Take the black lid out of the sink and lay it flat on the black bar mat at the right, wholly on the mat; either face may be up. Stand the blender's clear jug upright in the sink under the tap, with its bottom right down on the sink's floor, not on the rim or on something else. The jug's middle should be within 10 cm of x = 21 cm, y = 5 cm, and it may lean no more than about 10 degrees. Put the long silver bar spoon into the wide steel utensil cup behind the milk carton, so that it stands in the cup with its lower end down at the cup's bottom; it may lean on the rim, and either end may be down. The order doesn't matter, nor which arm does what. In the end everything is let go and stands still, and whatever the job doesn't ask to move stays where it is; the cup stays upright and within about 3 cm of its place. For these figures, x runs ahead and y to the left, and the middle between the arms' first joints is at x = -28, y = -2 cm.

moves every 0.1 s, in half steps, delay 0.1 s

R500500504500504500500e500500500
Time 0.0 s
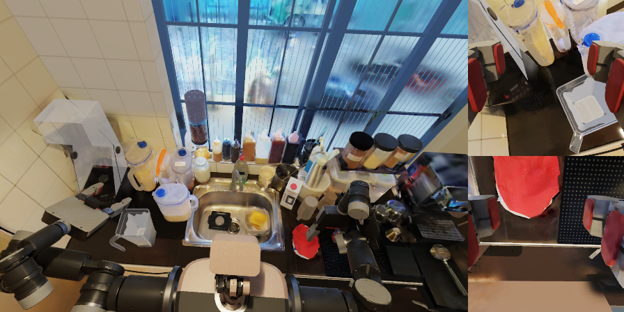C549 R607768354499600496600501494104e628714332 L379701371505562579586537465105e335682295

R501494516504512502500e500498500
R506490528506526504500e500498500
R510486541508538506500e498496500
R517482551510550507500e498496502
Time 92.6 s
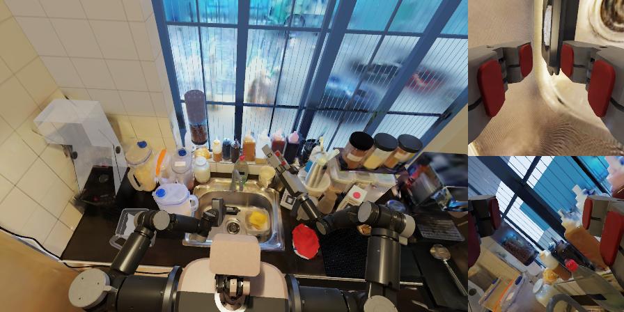C549 R546707440458489590556574536106e609663333 L485824421512584553495554416039e428703345

hold
hold
R496516504496502502500e496508504
R487558513485504509500e491524515
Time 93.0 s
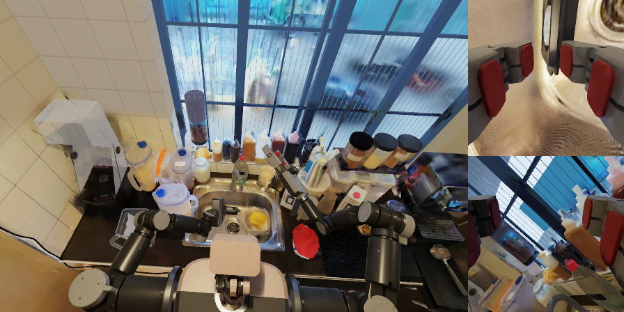C549 R546707440458489590556575535106e609664333 L485824421512584553495554416039e428703345

R473614520469508518500e484548527
R459666516454514529500e474570534
R446714497440516536500e470588536
R432748466428518540500e468600530
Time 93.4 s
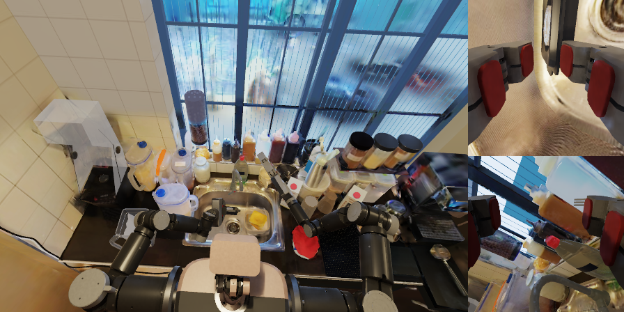C549 R540735443466508594544589508106e605675338 L485824421512584553495554416039e428703345

R418762429422522543500e467608522
R406756393421522545500e467610514
R400730366422520543500e470602504
R406684361430518536500e476586495
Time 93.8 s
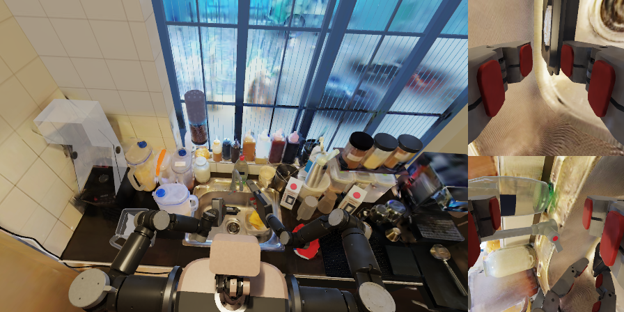C549 R523789426471550582512587452106e598696342 L485824421512584553495554416040e428703345

R421630380446514529500e482566493
R451572425469508518500e490540495
R482526471488502507500e496514498
R496504494
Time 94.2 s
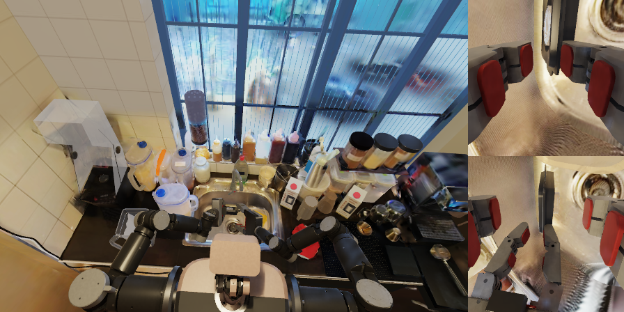C549 R509813405466569564493566425106e595709342 L485824421512584553495554416039e428703345

hold
hold
hold
hold
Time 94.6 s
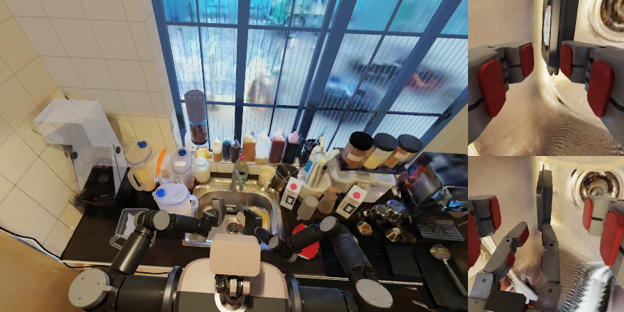C549 R509813405466569564493566425106e595709342 L485824421512584553495554416039e428703345

hold
hold
hold
hold
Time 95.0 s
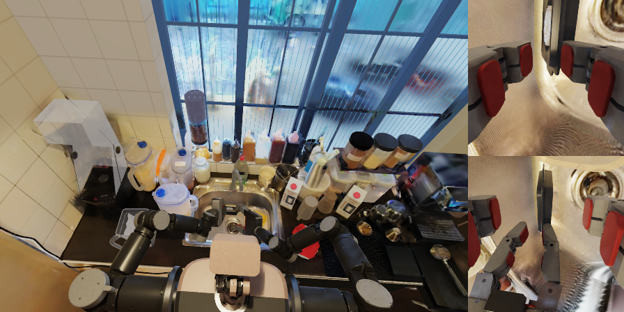C549 R509813405466569564493566425106e595709342 L485824421512584553495554416040e428703345

hold
hold
hold
hold
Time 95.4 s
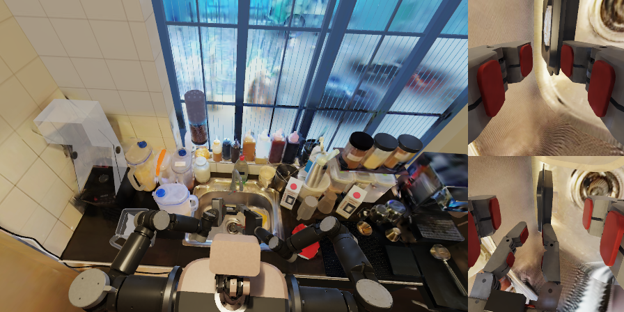C549 R509813405466569564493566425106e595709342 L485824421512584553495554416039e428703345

hold
hold
hold
hold
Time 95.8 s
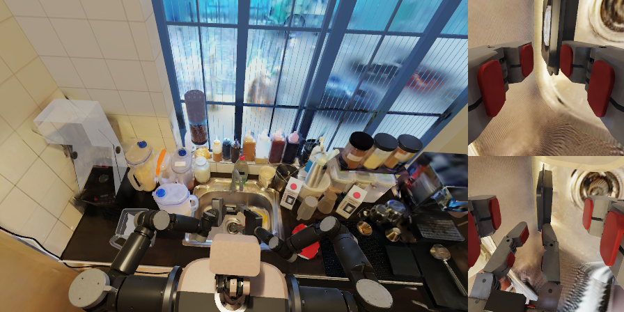C549 R509813405466569564493566425106e595709342 L485824421512584553495554416039e428703345

hold
hold
hold
hold
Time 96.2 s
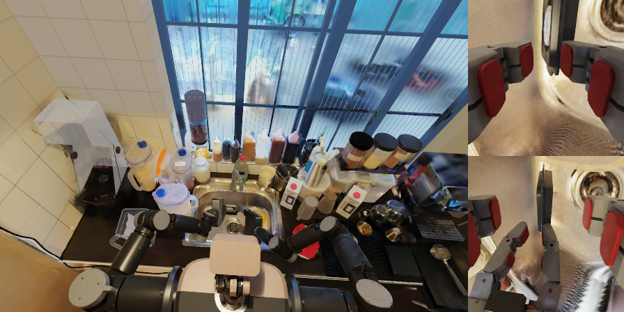C549 R509813405466569564493566425106e595709342 L485824421512584553495554416039e428703345

hold
hold
hold
hold
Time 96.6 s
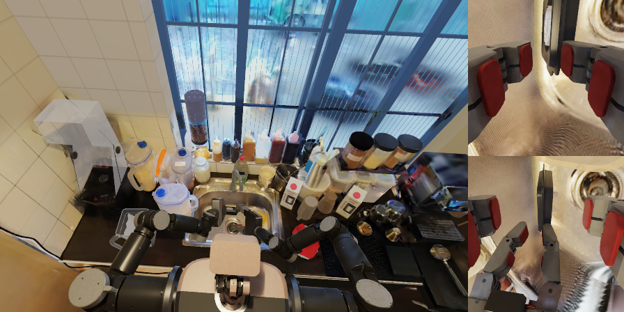C549 R509813405466569564493566425106e595709342 L485824421512584553495554416040e428703345

hold
hold
hold
hold
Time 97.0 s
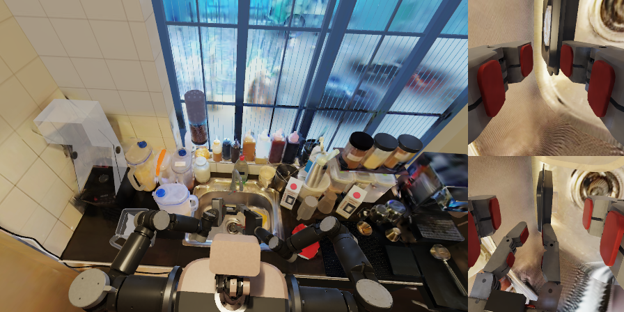C549 R509813405466569564493566425106e595709342 L485824421512584553495554416038e428703345

hold
hold
hold
hold
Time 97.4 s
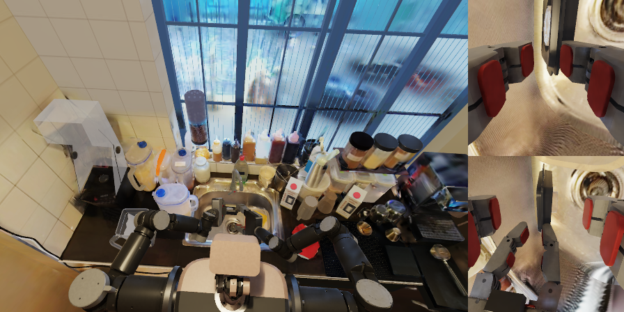C549 R509813405466569564493566425106e595709342 L485824421512584553495554416039e428703345

hold
hold
hold
hold
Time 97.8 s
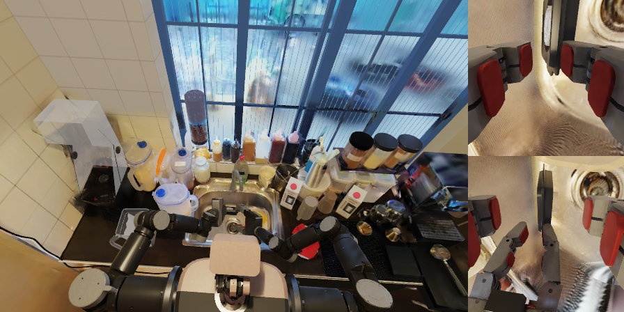C549 R509813405466569564493566425106e595709342 L485824421512584553495554416040e428703345

hold
hold
hold
hold
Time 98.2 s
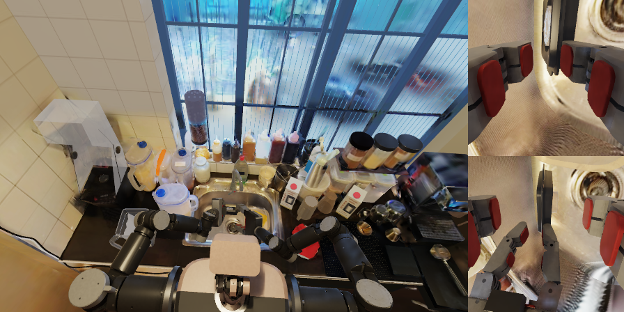C549 R509813405466569564493566425106e595709342 L485824421512584553495554416038e428703345

hold
hold
hold
hold
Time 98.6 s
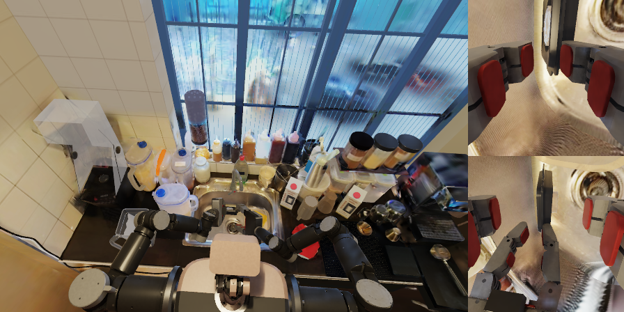C549 R509813405466569564493566425106e595709342 L485824421512584553495554416039e428703345

hold
hold
R496508508500500500471
R493518514500500500471
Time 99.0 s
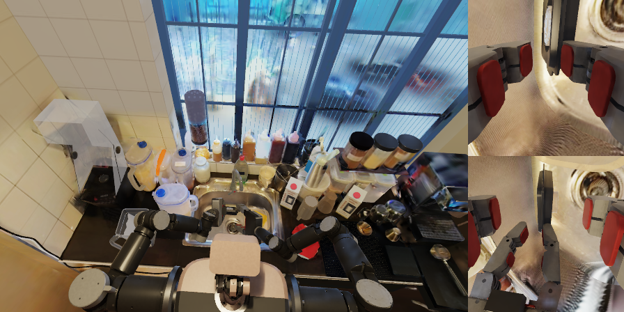C549 R509813405466569564493566425089e595709341 L485824421512584553495554416040e428703345

R491520517
R491522517
R491520517
R491520517
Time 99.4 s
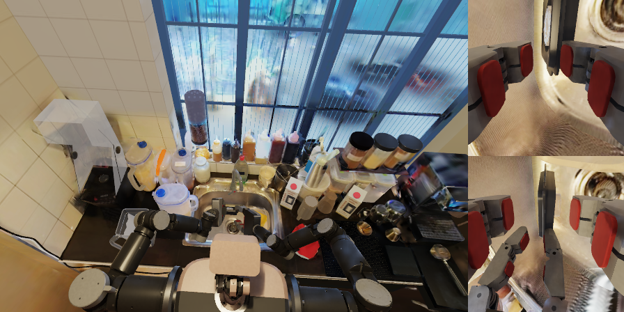C549 R508817409467569564492566425076e593712341 L485824421512584553495554416038e428703345

R493516512
R493516512500500500484
R491520515500500500485
R489522515
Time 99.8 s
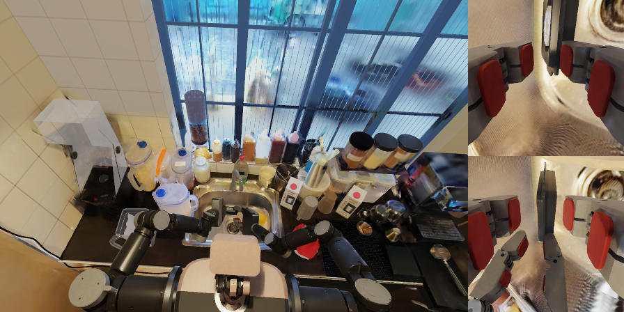C549 R506821412467569564492566425057e590715340 L485824421512584553495554416039e428703345

R491522515
R491520517
R491520517
R494512508
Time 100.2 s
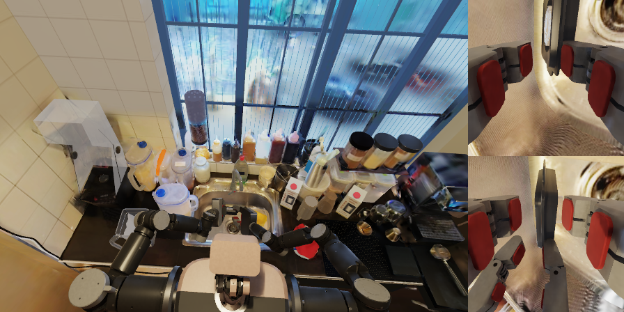C549 R504825416467569564492566425057e587719338 L485824421512584553495554416040e428703345

R492514508
R491518515
R491520517
R491522517
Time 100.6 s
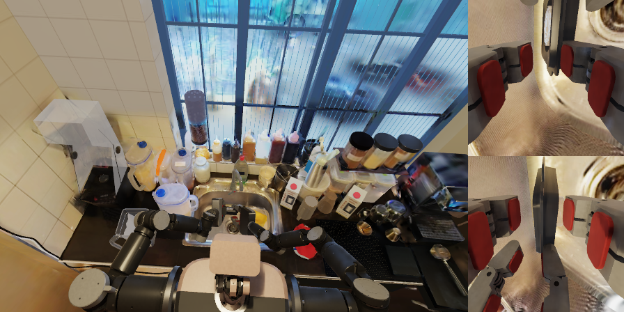C549 R503828419467569564492566425059e584722336 L485824421512584553495554416039e428703345

R493514510
R492514508
R491518515
R493516510500500500479
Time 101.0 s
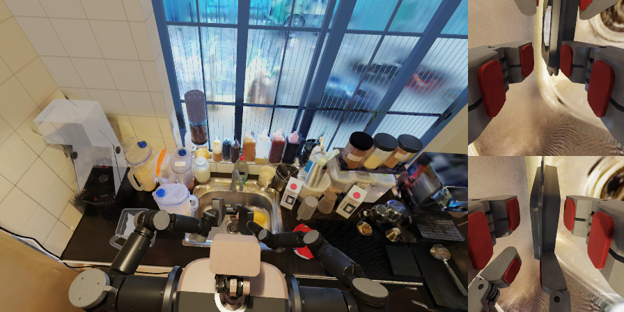C549 R501832422466569564493566426059e581725334 L485824421512584553495554416039e428703345

R496508504500500500481
R498504500500500500484
R498504502500500500487
L498490494
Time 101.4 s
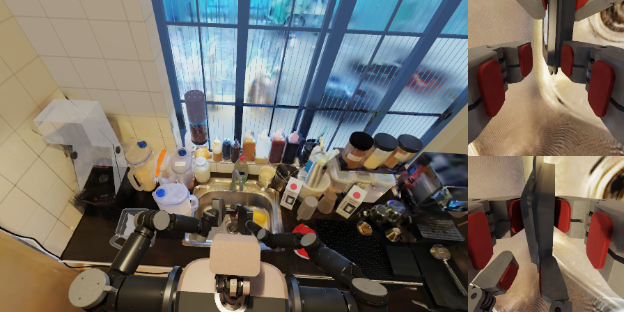C549 R500833423467569565492566426020e578727332 L485824421512584553495554416040e428702345

R498500500500500500506 L497480486
L497476486
L495476486
L495476486
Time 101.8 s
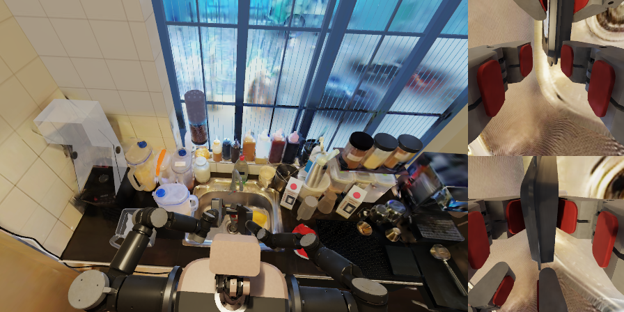C549 R500834423466569565492566426021e578728332 L484820419512584553495554416039e426699346

L495476486
L495476486
L495474486
L497480490
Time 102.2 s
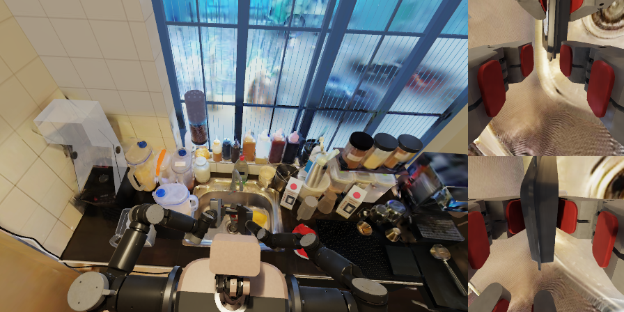C549 R500834423466569565492566426021e578728332 L483815415512584553495554416039e424694347

L495482490
L493480488
L493476486
L493476486
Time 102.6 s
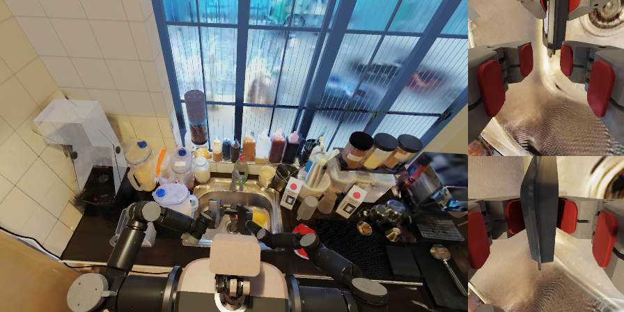C549 R500834423466569565492566426021e578728332 L482811413512584553495554416040e421690348

L493476486
L493476486
L493476488
R500496498 L493476488
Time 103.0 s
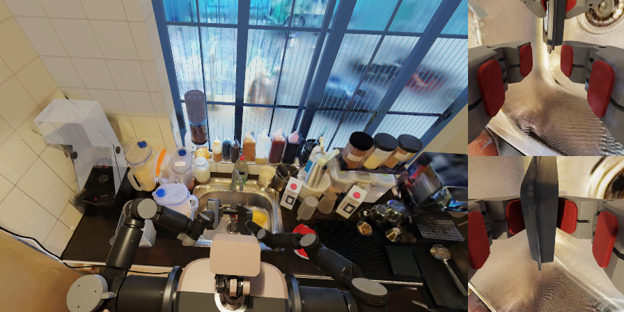C549 R500834423466569565492566426021e578728332 L481806410512584553495554416039e419686348

R500494496 L493476488
R500492496 L493474488
R502492496 L493474490
R502492496 L493474490e484488501
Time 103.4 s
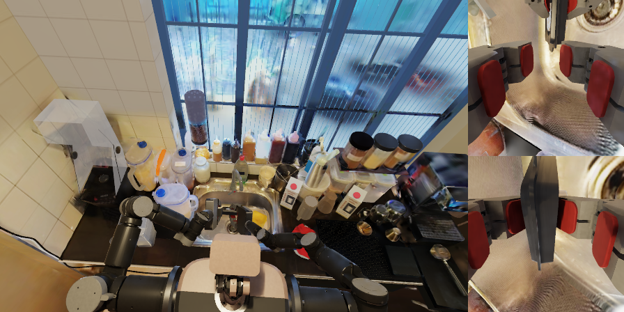C549 R499833422466569564492566425021e579727333 L479800408512584553495554416038e417682348

R500492496 L495474488
R500492498 L495474486
R500494498 L497480490
R500492496 L496480494
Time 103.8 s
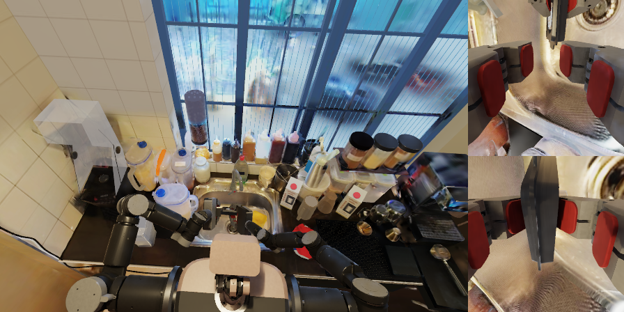C549 R499831421466569564492566425021e580725334 L478795405512584554495554416039e414678348

R500486492 L494476494
R500482492 L496474492
R502484492 L496472492
R502484492 L494472492
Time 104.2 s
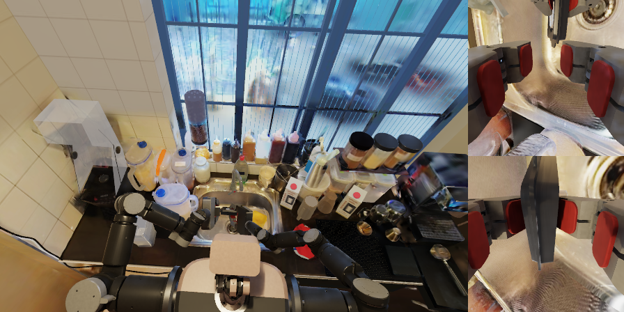C549 R499828419466569564492566425021e581723335 L477790404512584553495554416040e412675347

R499484490 L494472492
R500482492 L496474492
R500488494 L498480494
R500486492 L498480496
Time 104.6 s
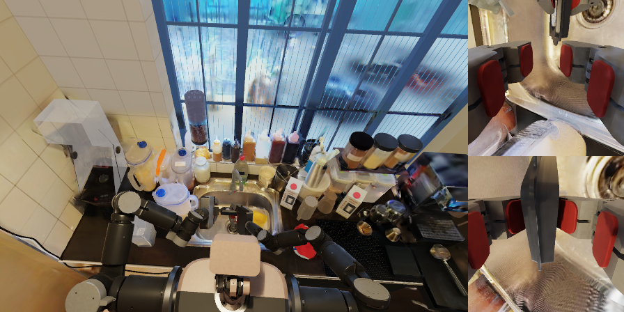C549 R499825417466569564492566425021e582720337 L476785402512584554495554416038e410671346

R499478488 L496474496
R499474488 L496472496
R499476488 L498472494
R501476488 L498470494
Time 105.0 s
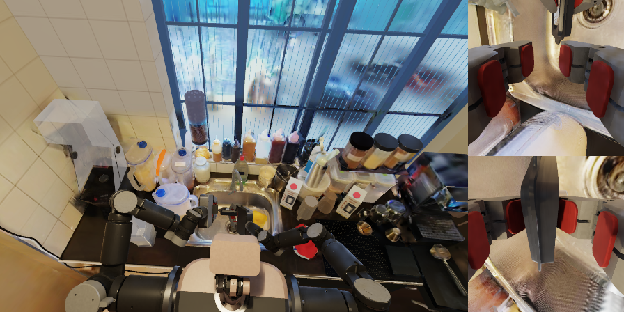C549 R499821415466569564492566425021e584717338 L475780401512584553495554416039e409667345

R501476488 L498470496
R499476488 L498472496
R500482492 L498480498
R499482490 L498480498500500500521
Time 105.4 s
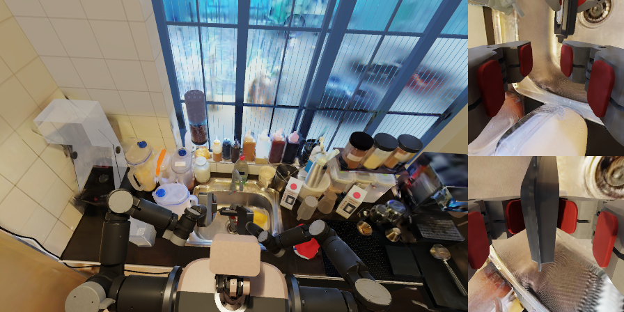C549 R499816412466569564492566425021e585713340 L474774400512584553495554416040e407664343

R499478488 L500476496500500500520
R499476486 L502472498502500500507
R499474486 L500472498
R499474488 L500474496
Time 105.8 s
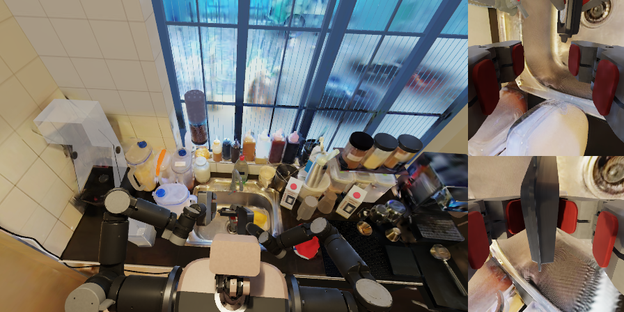C549 R499812409466569564492566425021e585709341 L474770399512583554495555416060e407661341

R499476488 L500474496
R499476486 L500472498
R499478488 L500476498
R499476488 L500478498500500500527
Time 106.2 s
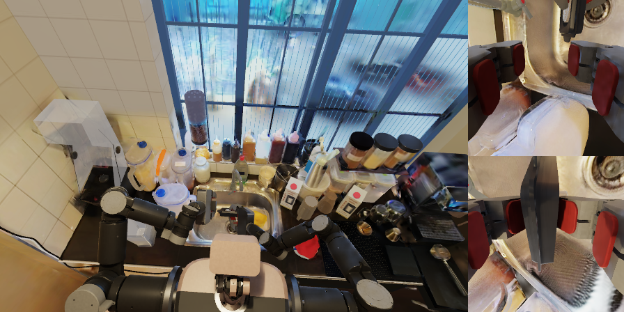C549 R499807406466569564492566425021e586705341 L474764398512583554495555416059e406658340

R499476488 L500478498500500500528
R499474488 L500478498500500498510
R499474486 L500478498
R499476486 L500476500
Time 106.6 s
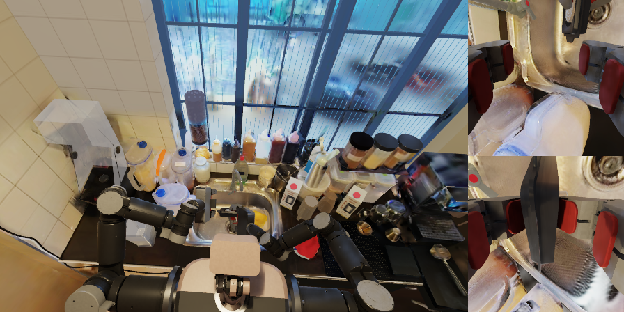C549 R499802404467569564492566425021e586701342 L474760398512584554495555416087e404656338

R499476486 L502478500
R499480490 L502484498
R499480490 L500484498500500500521
R499476488 L500482500500500500521
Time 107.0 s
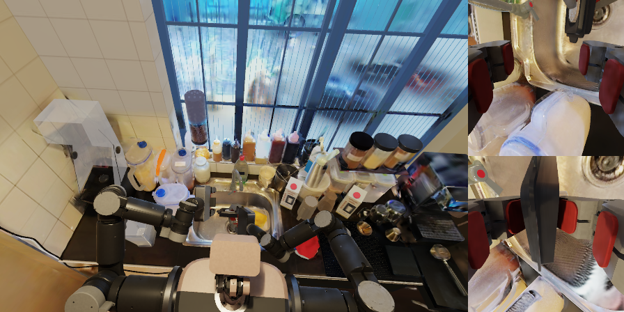C549 R499797401467569564493566425021e586698342 L474756397512584554495554416092e404654337

R499474486 L500480502500500500507
R499476488 L500482500
R500488494 L500490500
R500496500
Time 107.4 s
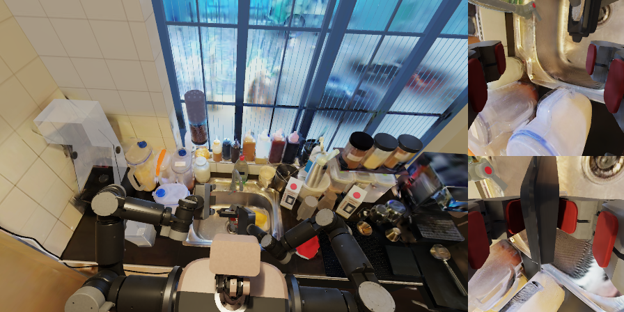C549 R499793399467569564493566425021e587695342 L473752398512584554495554416105e403653336

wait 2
Re500500500
R504502502498500502500e512498501
R510506503494498504500e528496504
R518506507490498507500e544494503
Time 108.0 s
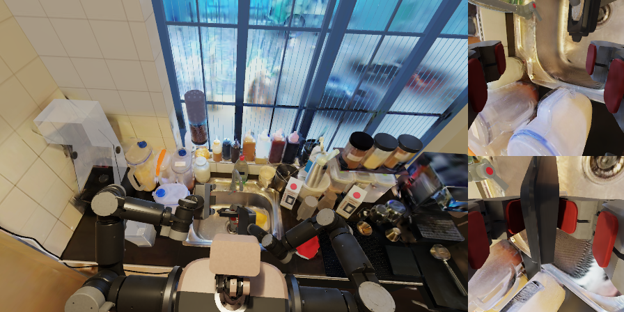C549 R499793399466570563492565424021e589694342 L473752398512584554495554416105e403653336

R525504511490498509500e556492503
R529502510489496511500e568490500
R535498508489494513500e580488495
R542488505489494515500e588484491
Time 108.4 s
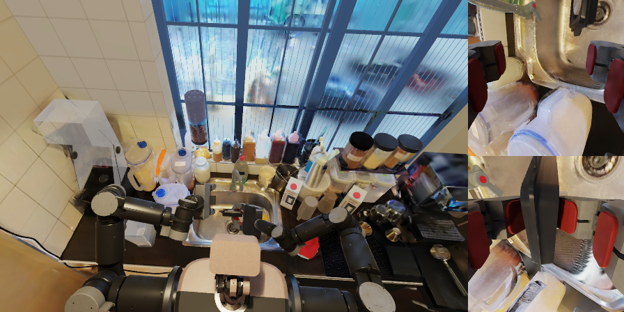C549 R503794400458572556491558419021e601692343 L473752398512584554495554416105e403653336

R548482501487494515500e593482482
R554472497489492515500e597480474
R558462491489492515500e600476464
R563456482491492515500e598474456
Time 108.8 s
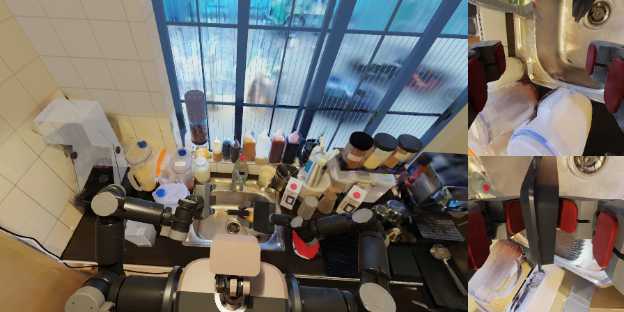C549 R513789398447571546490549413021e620688338 L473752398512584554495554416105e403653336

R564450472491490517500e597472446
R570450464493490514500e592472436
R574446458495490510500e584472431
R573448448494488508500e576470425
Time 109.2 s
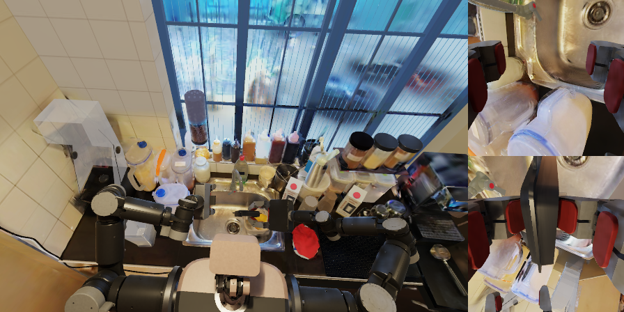C549 R525779390436567536492542409021e640683327 L473752398512584554495554416105e403653336

R571448444494490508500e567474422
R568452438494490508500e559478420
R564458434494490506500e549480421
R558464436496492504500e540482426
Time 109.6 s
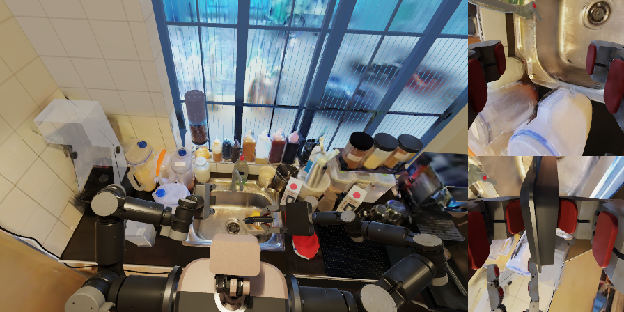C549 R539768376428564527498537407021e653678311 L473752398512584554495554416105e403653336

R552470439496492502500e530484432
R545476445496494502500e523486441
R535482456496496500500e517490453
R524486467498496500500e512494465
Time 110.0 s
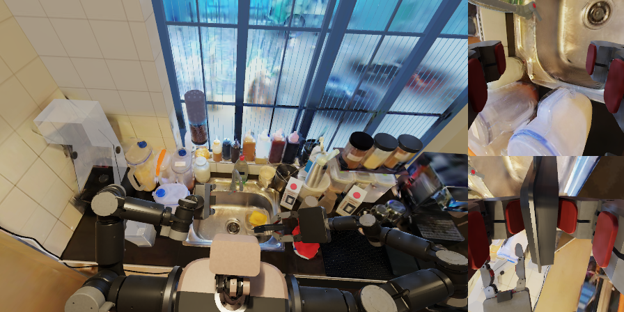C549 R549762364426564521503534406021e659675298 L473752398512584554495554416105e403653336

R515492481e507496480
R506498494e502498492
hold
hold
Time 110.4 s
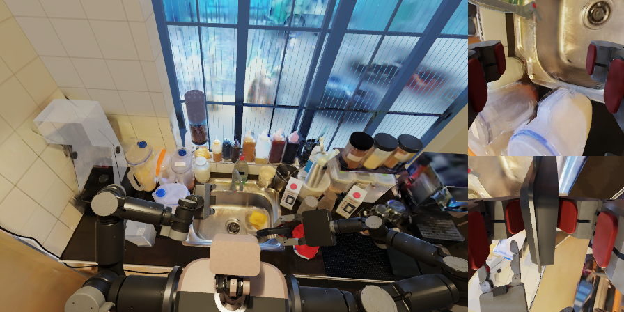C549 R551761360425564519504533406021e661674293 L473752398512584554495554416105e403653336

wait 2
R527502512504502496500e501498490
R603510542511506487500e508490461
R699516570521514475500e512486425
R778512568524522465500e512484395
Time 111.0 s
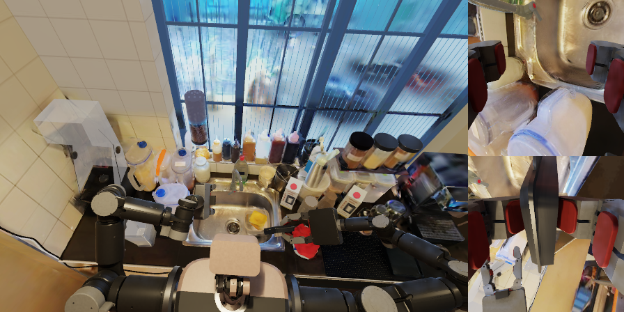C549 R566762365430567525505539408021e662672287 L473752398512584554495554416105e403653336

R821502533522528463500e507490377
R822492485516532467500e497498374
R785488443510530473500e489508384
R714490427505526482500e487512409
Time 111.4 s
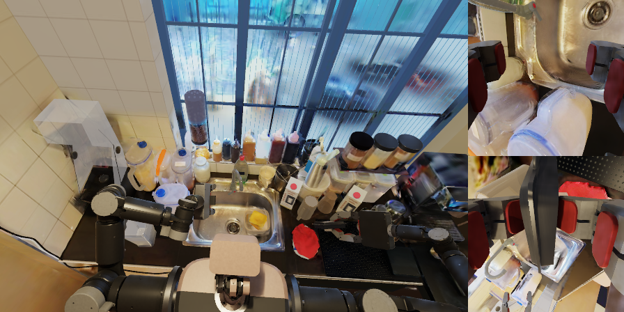C549 R630763368456577545500551414021e662671265 L473752398512584554495554416105e403653336

R625494444502518492500e491510444
R547496477502506498500e495504478
R510498495
hold
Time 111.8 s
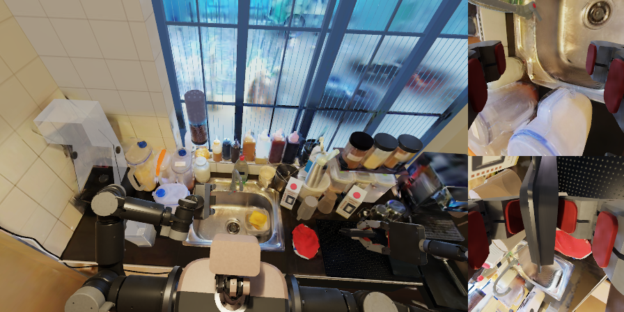C549 R653762359465579551495552415021e661672254 L473752398512584554495554416105e403653336

hold
hold
R500512502
R500524504
R500530502
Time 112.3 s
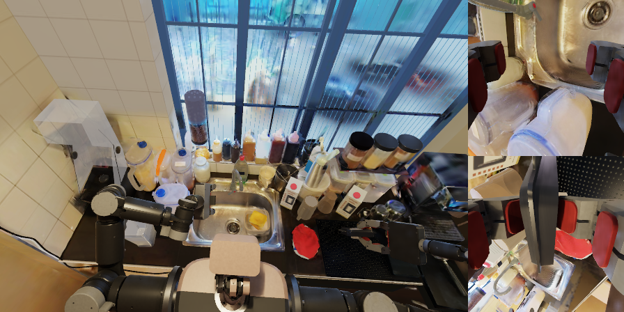C549 R653763359465578551495553415021e661672254 L473752398512584554495554416105e403653336

R500528504
R498528504
R498528504
R500520502
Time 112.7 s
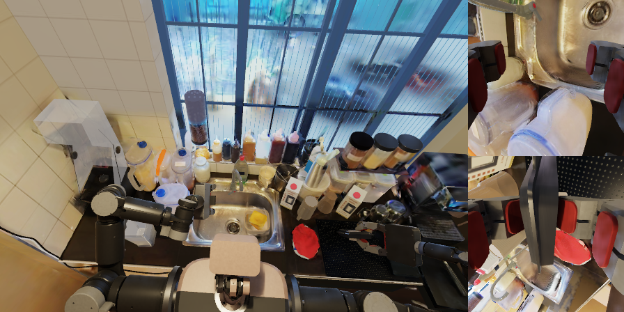C549 R653769360465579551494553415021e661673255 L473752398512584554495554416105e403653336

R500522500
R500526502
R498528502
R498528502
